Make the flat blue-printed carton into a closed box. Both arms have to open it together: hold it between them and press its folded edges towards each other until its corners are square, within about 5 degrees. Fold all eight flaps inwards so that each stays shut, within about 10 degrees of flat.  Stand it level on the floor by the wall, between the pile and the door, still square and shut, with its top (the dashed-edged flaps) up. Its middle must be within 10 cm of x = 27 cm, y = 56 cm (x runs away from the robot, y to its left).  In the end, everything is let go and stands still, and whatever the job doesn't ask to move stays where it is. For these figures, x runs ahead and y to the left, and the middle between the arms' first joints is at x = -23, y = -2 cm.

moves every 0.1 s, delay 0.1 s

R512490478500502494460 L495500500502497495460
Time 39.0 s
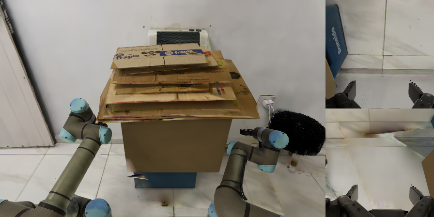C534 R629700487498554584400498499088 L403701483498589546400499498087

R523480456500505489460 L490499500504494489460
R532470438500507484460 L486497500505491485460
R530470438500508484460 L486494499505491485460
R527470437499508483460 L485491500505490486460
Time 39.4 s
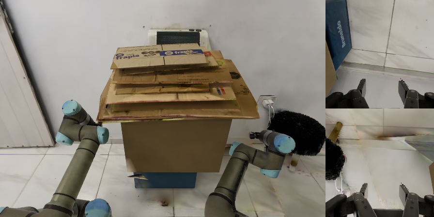C534 R637694472510554584401511505052 L400700483506586550401512491052

R525470436498508484460 L484488500506490486460
R522469435496508484463 L483482500506490486467
R520469434496508484478 L482479499506490486481
R515467435495508484493 L482472499506490487493
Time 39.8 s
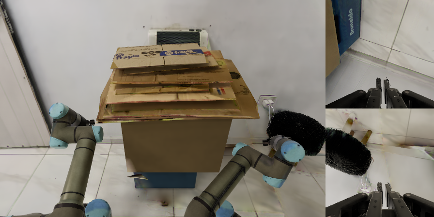C534 R646683449529552580406531514004 L394696482514581557407530481004

R514467435494509484500 L482470499505489488500
R510464436492509484500 L483466498505490489500
R509464436492509485500 L483465498504490490500
R506462438491509486500 L485464497503490491500
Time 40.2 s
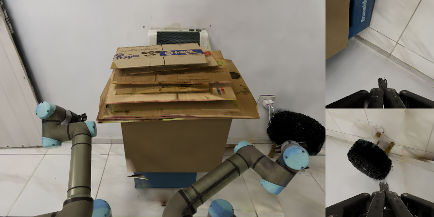C534 R650671425548551572416550520001 L388685482518574565415545471000

R506462439490509486500 L486464498501490491500
R504460441489509487500 L487464497501491491500
R504458442488508487500 L487463497501491491500
R501453450486505487500 L489462496500491492500
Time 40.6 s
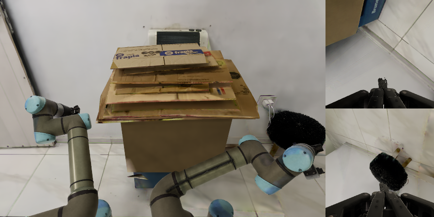C534 R652657403564550559428567521001 L383672480518571568425555463000

R500449456484502486500 L491462495499491492500
R498445472483496485500 L492462495499492492500
R498445483482491485500 L493462495499491492500
R498447505482484485500 L495461495498491493500
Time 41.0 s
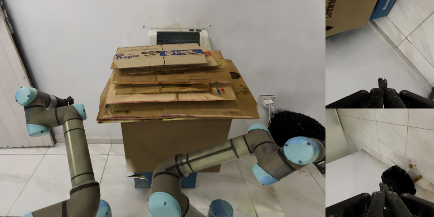C534 R652639389573548549442581507001 L379658479517570570435561455000

R497449517482480485500 L497461495498491493500
R495456535484475486500 L498462496498492493500
R493460542485473487500 L500462497498493493500
R490466551487471488500 L504461499499493494500
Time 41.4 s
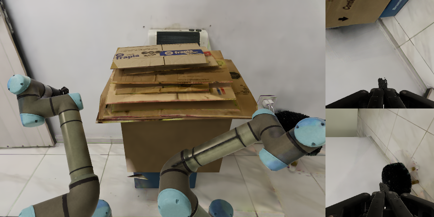C534 R650621396568546557460588476001 L378644477516570570446566447000

R488467554488471487500 L506461500499494495500
R483471557490470487500 L510463503500494495500
R481472556491469487500 L511463504500495496500
R476474555492469487500 L515465507501496496500
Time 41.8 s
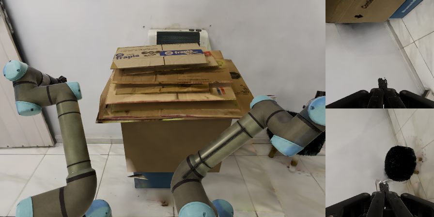C534 R645609416551546573488587453001 L381630477515569570455568442000

R474475554492469486500 L517465508502497497500
R470477552494470485500 L520468511503499497500
R469478550494471484500 L522469511503499497500
R466479547496471483500 L523470512503500497500
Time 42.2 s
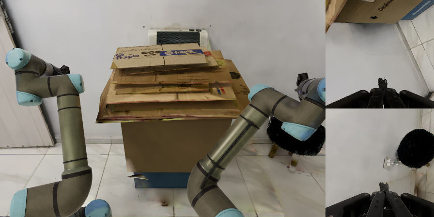C534 R635600435529546584523582447001 L387618480516567573460572443000

R465479546497471483500 L525470512504500497500
R464481543498472483500 L526471512504500497500
R461481542499472483500 L527472512505500496500
R458483539500472482500 L528473510505500495500
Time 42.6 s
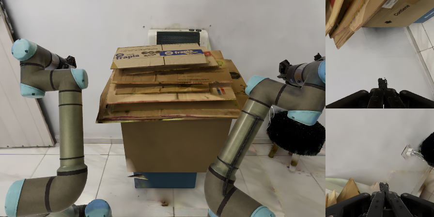C534 R622593451507545589557571459001 L396608484518563576463576446000

R457483538502472482500 L529473508505501494500
R454483537503472482500 L530473505504501492500
R453483536504473481500 L530473504504501491500
R450483534506473481500 L530474502503500489500
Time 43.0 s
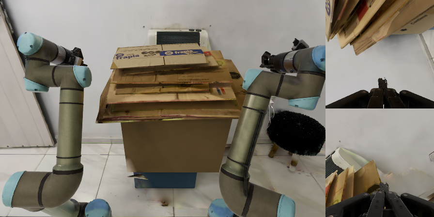C534 R606587465486544589582556485001 L407598486524557579469581451000

R449484533507473481500 L530473500503501488500
R446484530509473482500 L530474497502501486500
R444484529510474482500 L531475495502501485500
R440484527512475482500 L531476492500501483500
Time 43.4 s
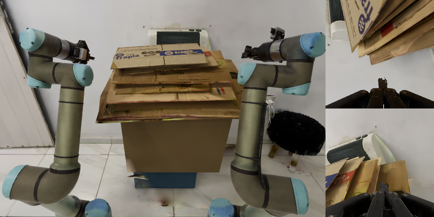C534 R587581476466541585592535520001 L417589486533550580482587454000

R437483526513475482500 L529476490500501483500
R434484524515475483500 L528477488499502482500
R432484522515475484500 L528479488499502482500
R456490514510484490500 L517486490499501488500
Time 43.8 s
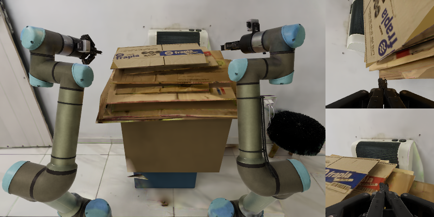C534 R565575485449537578585509552001 L428581483544542579500588453000

R481495507504493495500 L508493495500500494500
hold
hold
hold
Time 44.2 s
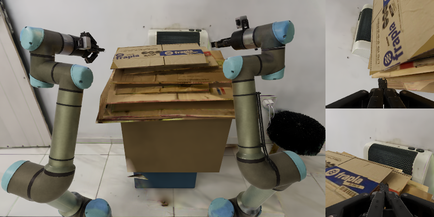C534 R557573488444536575580500560001 L431579481547539579507588453000

hold
R495507500498497499500 L505510501498500502500
R489515500496494497500 L510519503495501503500
R486520500495492496500 L514526503494501504500
R487520501495493496500 L513524504494500503500
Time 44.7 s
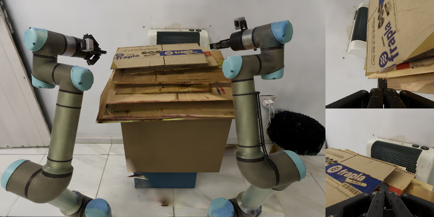C534 R555576487441539571577500564001 L433582481547542578505586450000

R491516501497495497500 L513521503496500502500
R493514501498497498500 L511516502
R496508501 L507509500
R498502499 L503503500
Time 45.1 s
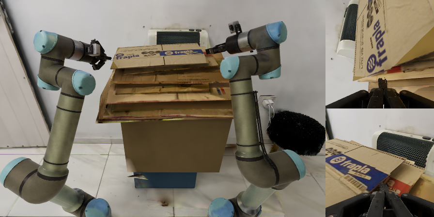C534 R551582488439544566573500568001 L438589482546547575503584446000

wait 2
R500501500
R500502500
R500503500
R500503500
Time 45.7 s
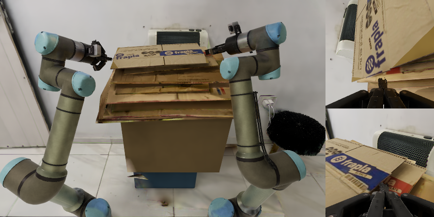C534 R551582488439544566573500568001 L438590482546547575503584446000

R500500500
hold
R500499500
hold
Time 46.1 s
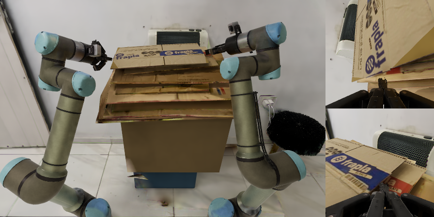C534 R551582488439544566573500568001 L438590482546547575503584446000

L501499500
L502499500
L502499500
L502500500
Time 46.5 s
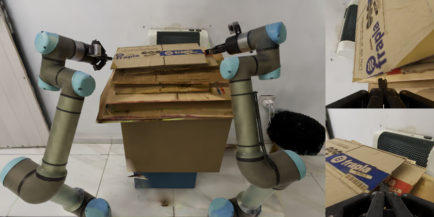C534 R551582488439544566573500568001 L438589482546547576503584446000

L502500500
L503500500
L502500500
L502500500
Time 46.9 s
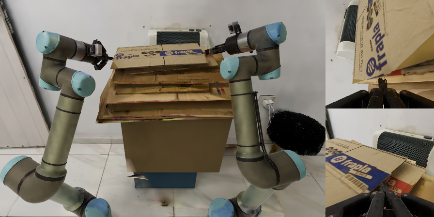C534 R551582488439544566573500568001 L439589482546547575503584446000

hold
L502501500
L502501500
L503501500
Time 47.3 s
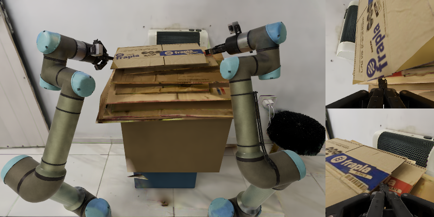C534 R551582488439544566573500568001 L440589482546547576503584446000

L502501500
hold
L502501499
L502501499
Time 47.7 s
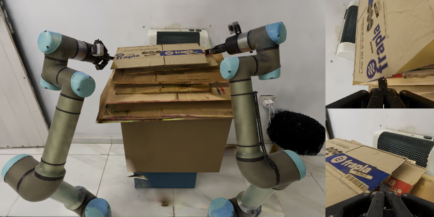C534 R551582488439544566573500568001 L441589483546547576503584446000

L502501499
L502501500
L503501500
L502501500
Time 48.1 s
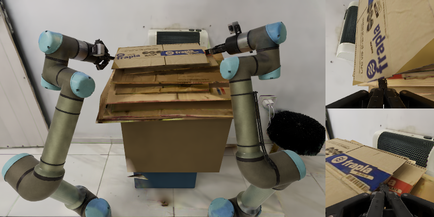C534 R551582488439544566573500568001 L441589483546547576503584446000

L502501499
L502501499
L502501499
L501502500
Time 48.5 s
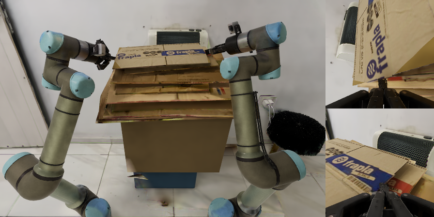C534 R551582488439544566573500568001 L442589483546547576503584446000

L502502500
L502501500
L503501500
L500500500
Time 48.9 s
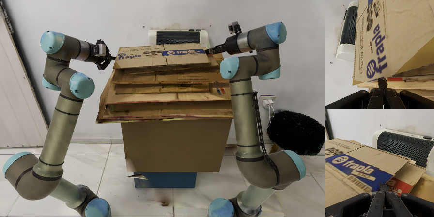C534 R551582488439544566573500568001 L443589483546547576503584446000

hold
L499500500
hold
hold
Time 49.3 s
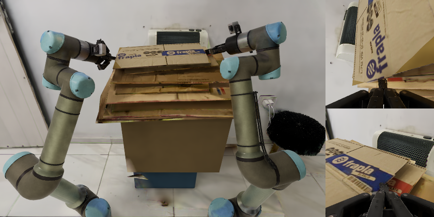C534 R551582488439544566573500568001 L443589483546547576503584446000

hold
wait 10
L506500500
L507500500
L507500500
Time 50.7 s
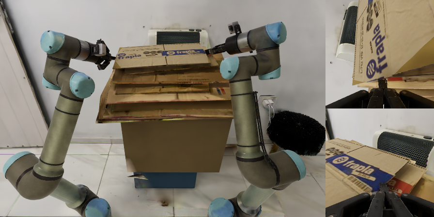C534 R551582488439544566573500568000 L443589483545547576503584446000

R498500499 L505501500
R498500499 L504499500
R498500499 L504498500500500500500
R498500499 L504497500
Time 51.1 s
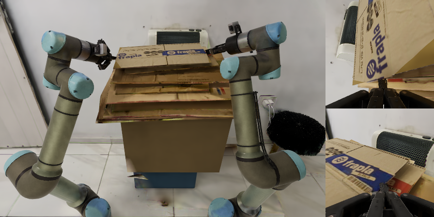C534 R552582488439544566574500568000 L443589483545547576503584446000

R498500499 L505497500
R498500499 L505496500
R498500499 L505496501501502499500
R498500499 L505496501
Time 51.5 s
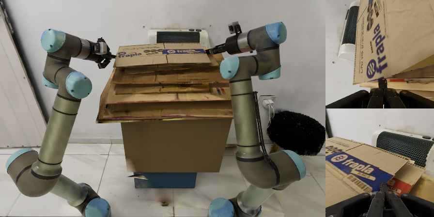C534 R552582488439544566574500568000 L443587482544546577504585447000

R498500499 L505495501
R498500499 L505494500501502500500
R498500499 L505495501
R498500499 L506494501502502500500
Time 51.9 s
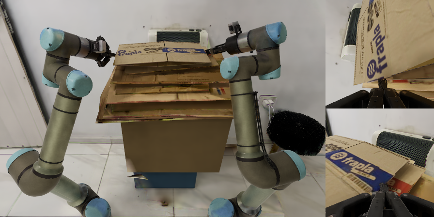C534 R552582488439544566574500568000 L443585483545545577503585448000

R498500499 L506493501
R498500499 L506492502502502499500
R498500499 L506492501501502499500
R498500499 L507492501502503499500
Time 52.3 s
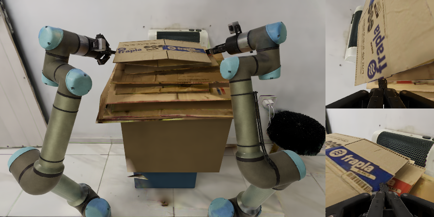C534 R552582488439544566574500568000 L444582483546543578503587450000

R498500499 L507491501502503499500
R498500499 L507491501502503499500
R498500499 L508491501
R498500499 L508492502501502500500
